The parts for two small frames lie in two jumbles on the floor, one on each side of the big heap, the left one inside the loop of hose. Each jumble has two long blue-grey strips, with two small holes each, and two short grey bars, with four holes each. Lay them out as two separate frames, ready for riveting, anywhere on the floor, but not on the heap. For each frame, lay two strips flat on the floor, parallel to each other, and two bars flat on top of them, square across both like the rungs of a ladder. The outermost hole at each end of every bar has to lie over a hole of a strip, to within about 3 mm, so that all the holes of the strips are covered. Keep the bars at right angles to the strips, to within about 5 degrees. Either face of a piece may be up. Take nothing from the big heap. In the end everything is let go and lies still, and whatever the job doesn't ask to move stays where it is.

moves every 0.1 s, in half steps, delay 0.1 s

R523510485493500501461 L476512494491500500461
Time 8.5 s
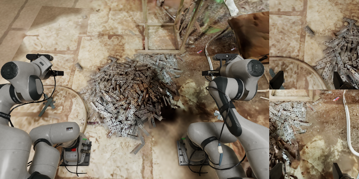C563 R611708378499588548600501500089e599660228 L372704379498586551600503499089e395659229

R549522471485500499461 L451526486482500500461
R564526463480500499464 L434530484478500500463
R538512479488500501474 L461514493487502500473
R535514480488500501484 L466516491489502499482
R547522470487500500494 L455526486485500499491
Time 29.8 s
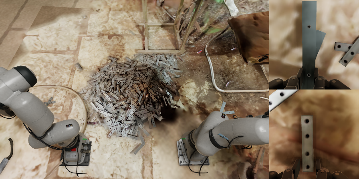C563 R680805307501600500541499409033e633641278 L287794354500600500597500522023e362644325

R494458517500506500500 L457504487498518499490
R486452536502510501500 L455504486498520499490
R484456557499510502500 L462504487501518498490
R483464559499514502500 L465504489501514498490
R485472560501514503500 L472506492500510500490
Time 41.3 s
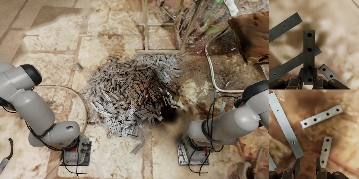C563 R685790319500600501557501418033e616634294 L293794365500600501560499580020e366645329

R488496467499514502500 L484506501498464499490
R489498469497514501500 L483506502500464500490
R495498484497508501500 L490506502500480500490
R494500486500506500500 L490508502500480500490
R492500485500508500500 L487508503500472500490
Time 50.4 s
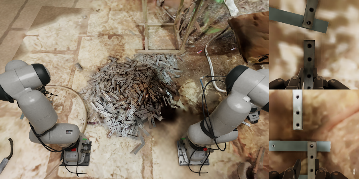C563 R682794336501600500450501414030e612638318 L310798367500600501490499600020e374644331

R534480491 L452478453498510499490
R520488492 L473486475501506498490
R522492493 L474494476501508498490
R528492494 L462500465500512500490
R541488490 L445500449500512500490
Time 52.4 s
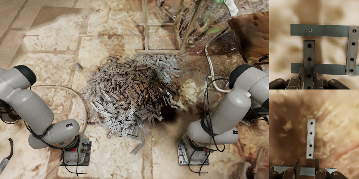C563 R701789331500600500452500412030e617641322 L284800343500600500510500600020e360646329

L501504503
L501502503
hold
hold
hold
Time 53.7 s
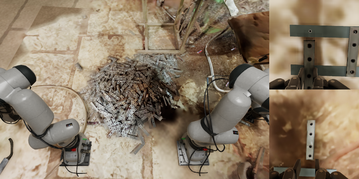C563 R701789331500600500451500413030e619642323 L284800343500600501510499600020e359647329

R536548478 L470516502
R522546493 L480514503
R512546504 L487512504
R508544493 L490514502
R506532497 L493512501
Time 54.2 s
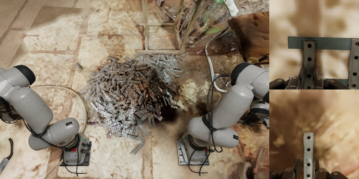C563 R707804326499600499449498414030e628650332 L278805344501600501510499600020e355651333

R503512506 L500508500
R502508501 L500504500
R504506497 L500504500499502502516
R503504499 L500502500499502502516
R503504499499502497471 L500502500499500502516
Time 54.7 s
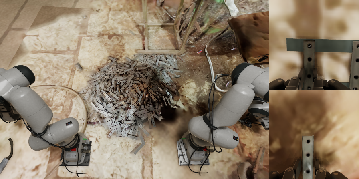C563 R707806327499600500449499414030e631653334 L278806344501600501510499599023e353652333

R501502498499502497471 L499500497500500500509
R500500500500500500500 L500500500
R500500500500500500507
R500500500500500500507
R500500500500500500507
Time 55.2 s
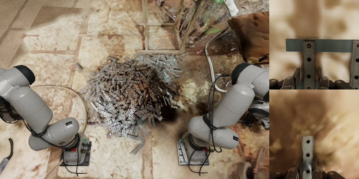C563 R707806327500600500449500414026e631653334 L278806344501600501511499599036e353653333

hold
hold
hold
R500500500500500500473 L500494500
R500498500500500500473 L500488500
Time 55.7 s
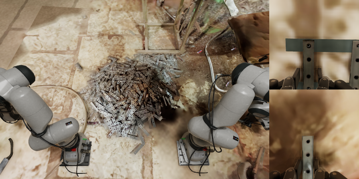C563 R707806327500600500449500414025e631653334 L278806344501600501511499599036e354652333

R500500500500500500476 L502480501500500500514
R500500500500500500481 L504476500498500499514
R499492502500500500481 L504470500498500499512
R499484502500500500481 L505468503
R491468509 L509460505
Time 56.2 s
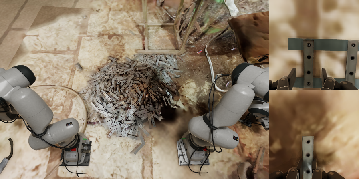C563 R708805327500600500449500414020e630652333 L278800345500600501510499599050e356649331

R483458516 L512454506
R467458533 L513452509
R458464541 L513456509
R462474534 L509470505
R464480535 L510472507
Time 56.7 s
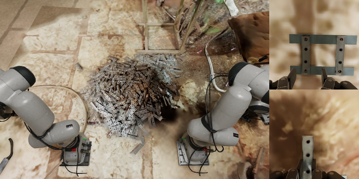C563 R701796335499600500449500414020e622646330 L280789347500600501510499599050e362643324

R461486541 L511470510
R455488549498498499490 L512466511
R455494549 L513468509
R456498547 L513470509
R459498544 L514472512
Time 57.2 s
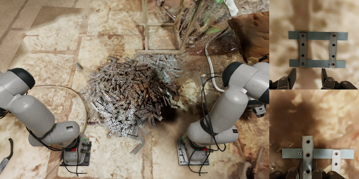C563 R691794347500600499449499414020e614643328 L282782350500600501510499599050e366639318

R462504539 L512476508
R470506532 L507482504
R475508527 L507486504
R479508523 L507490504
R484508519 L505492503
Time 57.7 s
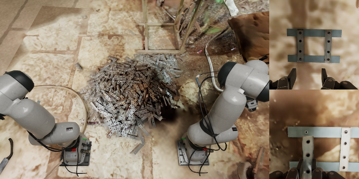C563 R682795357500600499449499414020e610643329 L284776353501600501510499599050e368637313

R491504509 L504496500
R495504506 L504494502
R495508504 L505494503
R494512508 L505492503
R495512509 L505494503
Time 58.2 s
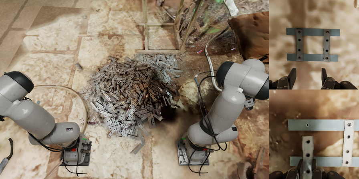C563 R679798359500600499449499414020e609644332 L285775354501600501510499599050e368637312

R495510509 L505494503
R496508507 L505494503
R498506504 L504496500
hold
hold
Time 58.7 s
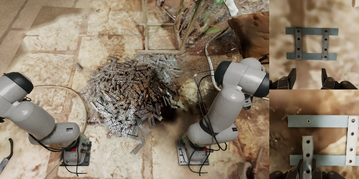C563 R678799361500600499449499414020e609645334 L285774354501600501510499599050e369636311

hold
hold
hold
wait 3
R520506488
R542514475502498501490
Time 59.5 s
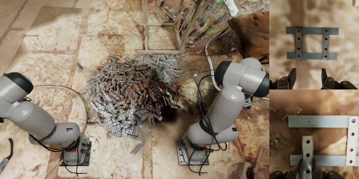C563 R679800360500600500449500414020e610646334 L285774354501600500510500599050e369636310

R545520474
R528520485
R506516501
R504514502
R504510500
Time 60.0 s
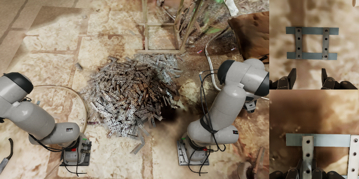C563 R686804356500600500450500413020e615649337 L285774354501600500510500599050e369636310

R503506499
R500504500502498501516
R502502501502498501516
R503500499500500500517
R502498501500500500509
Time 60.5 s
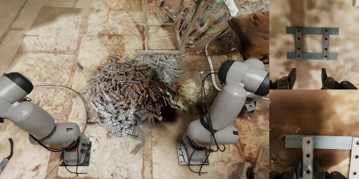C563 R686805356499600501451500413032e615649337 L285774354501600500510500599050e369636310

R497486501
R498472499
R488448496500500500513
R481436493499500502513
R471420487497502501511
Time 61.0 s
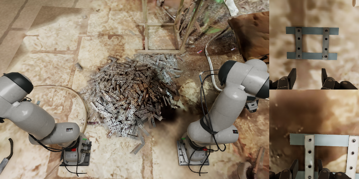C563 R686798356500600501451501413044e613645332 L285774354501600500510500599050e369636310

R467416485
R470448489
R465452484
R466436478e567490258
R451426481499500497500e555498240
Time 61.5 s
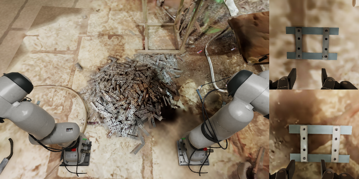C563 R680783354499600500451499413050e611635307 L285774354501600500510500599050e369636310

R456424473501500494500e527510264
R482442475498500490500e502512348
R493470487499502493500e493508435
R500502496
R499508502
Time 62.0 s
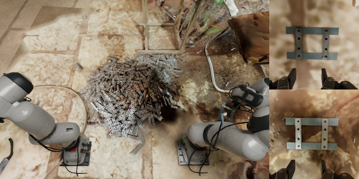C563 R673772351500600501450501413050e616636272 L285774354501600500510500599050e369636310

hold
hold
hold
hold
hold
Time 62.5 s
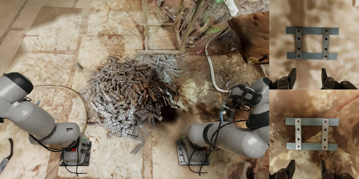C563 R673773351500600500450501413050e616635274 L285774354501600500510500599050e369636310

hold
hold
hold
hold
hold
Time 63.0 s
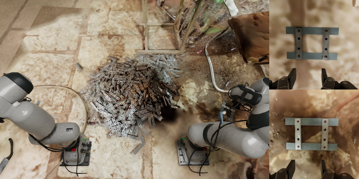C563 R673773351500600500450500413050e616635274 L285774354501600500510500599050e369636310

hold
hold
hold
hold
hold
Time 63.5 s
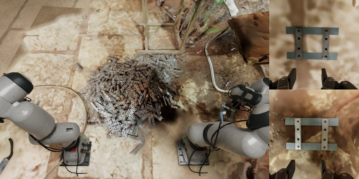C563 R673773351500600500450500413050e616635274 L285774354501600500510500599050e369636310

done
